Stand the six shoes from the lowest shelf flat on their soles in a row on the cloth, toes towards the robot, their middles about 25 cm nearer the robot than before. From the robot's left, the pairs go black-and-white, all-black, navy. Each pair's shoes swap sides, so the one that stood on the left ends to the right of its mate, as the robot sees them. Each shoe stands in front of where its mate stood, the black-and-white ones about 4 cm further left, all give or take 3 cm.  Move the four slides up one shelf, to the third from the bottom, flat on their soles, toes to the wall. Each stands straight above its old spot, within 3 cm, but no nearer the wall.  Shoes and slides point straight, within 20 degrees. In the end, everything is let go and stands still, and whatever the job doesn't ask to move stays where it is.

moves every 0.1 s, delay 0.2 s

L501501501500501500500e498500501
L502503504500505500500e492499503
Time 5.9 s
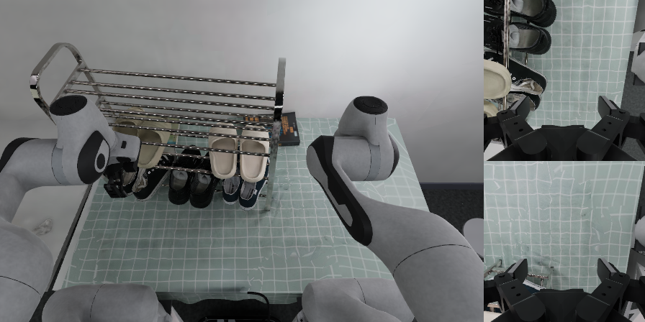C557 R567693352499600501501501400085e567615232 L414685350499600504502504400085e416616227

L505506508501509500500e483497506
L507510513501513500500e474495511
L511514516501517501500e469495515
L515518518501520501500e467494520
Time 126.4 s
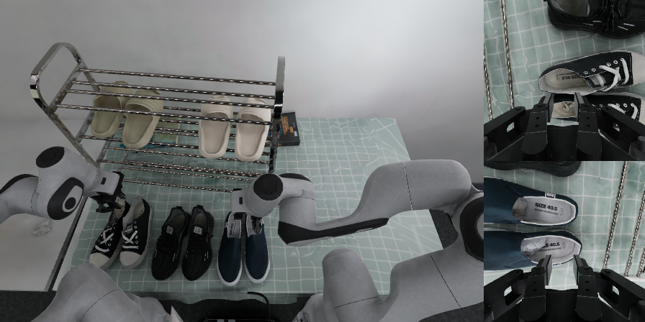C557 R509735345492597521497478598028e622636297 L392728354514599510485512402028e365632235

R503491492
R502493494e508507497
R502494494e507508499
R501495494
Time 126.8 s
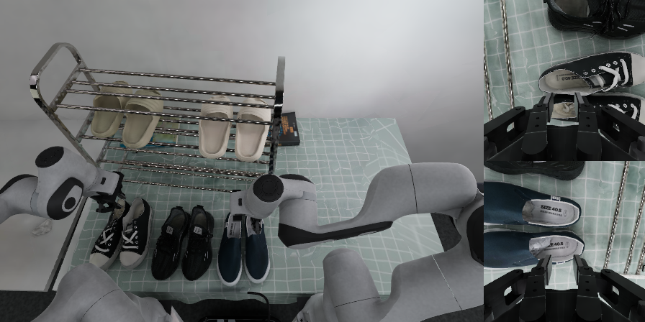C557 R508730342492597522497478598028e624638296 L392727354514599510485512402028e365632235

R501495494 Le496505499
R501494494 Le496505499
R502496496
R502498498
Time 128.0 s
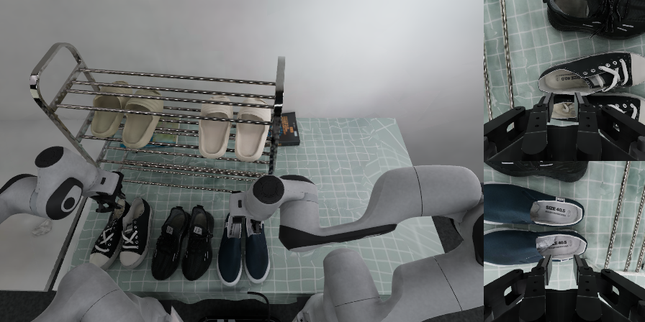C557 R509728339492597521497478598028e626640295 L392727354514599510485512402028e364633234

hold
hold
hold
hold
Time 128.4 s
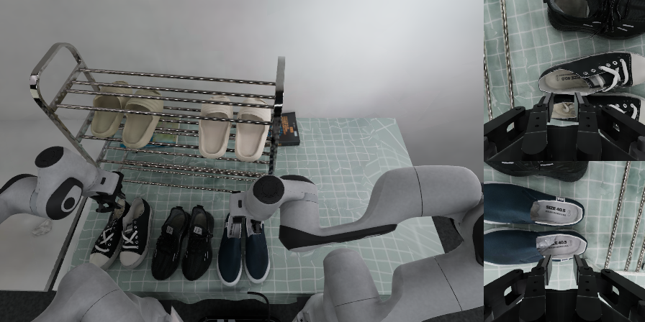C557 R509728339492597521497479598028e626640295 L392727354514599510485512402028e364633234

hold
hold
hold
hold
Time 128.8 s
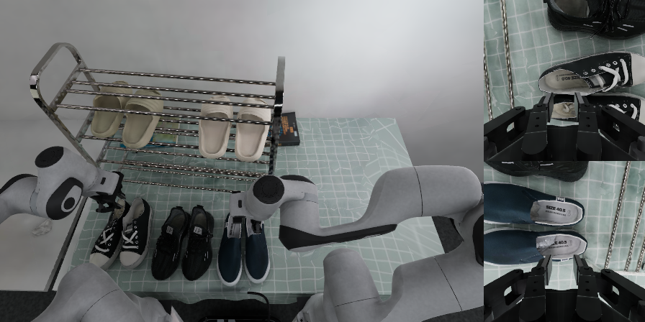C557 R509728339492597521497479598028e626640295 L392727354514599510485512402028e364633234

hold
hold
hold
hold
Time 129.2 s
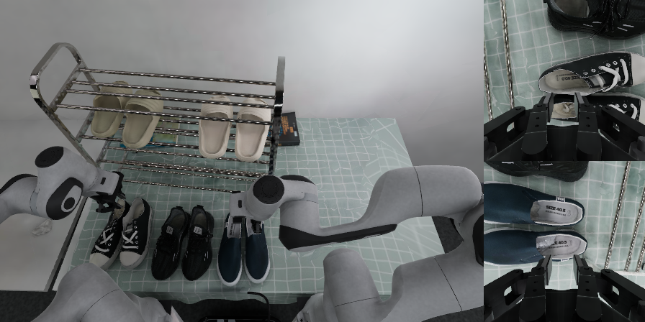C557 R509728339492597521497479598028e626640295 L392727354514599510485512402028e364633234

done
